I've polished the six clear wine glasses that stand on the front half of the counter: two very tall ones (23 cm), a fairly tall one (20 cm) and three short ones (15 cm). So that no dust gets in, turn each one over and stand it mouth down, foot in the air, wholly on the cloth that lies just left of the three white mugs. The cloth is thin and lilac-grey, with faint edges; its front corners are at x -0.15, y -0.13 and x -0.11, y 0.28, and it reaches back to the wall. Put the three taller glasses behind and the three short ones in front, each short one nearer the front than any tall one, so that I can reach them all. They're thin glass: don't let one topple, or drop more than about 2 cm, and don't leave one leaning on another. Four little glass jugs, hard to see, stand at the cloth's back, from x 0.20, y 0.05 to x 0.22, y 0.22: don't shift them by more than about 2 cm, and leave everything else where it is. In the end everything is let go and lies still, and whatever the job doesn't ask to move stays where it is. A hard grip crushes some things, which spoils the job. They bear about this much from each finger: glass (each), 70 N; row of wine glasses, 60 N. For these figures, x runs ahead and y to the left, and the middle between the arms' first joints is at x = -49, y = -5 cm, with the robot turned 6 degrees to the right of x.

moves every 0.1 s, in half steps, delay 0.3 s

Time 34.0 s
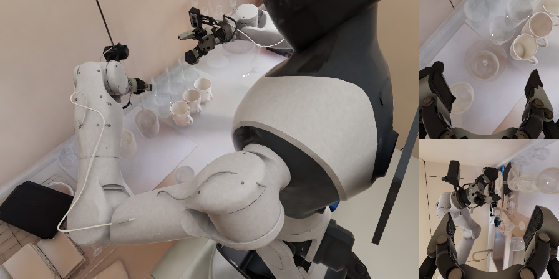C552 R475617436408520465511596524098e610620448 L438636410501571570600493505098e449620293

R471534356540470495500e403524497 L484486401511472456500e523496389
R471536354540472495500e394520492 L480494400513470458500e534494381
R471534352540470497500 L476500396511470460500
R473534352540470499500 L472504397515470458500
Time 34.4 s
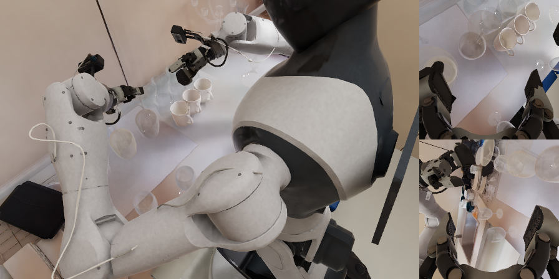C552 R469627407420542457511581558098e593623450 L437629390511565575589460522098e452621274

R473536354542470501500 L468504397517472460500
R473538354543470503500 L466510397517472460500
R471540358543472505500 L464512398520470461500
R472540360543472507500e373474434 L462514400522470461500e589546453
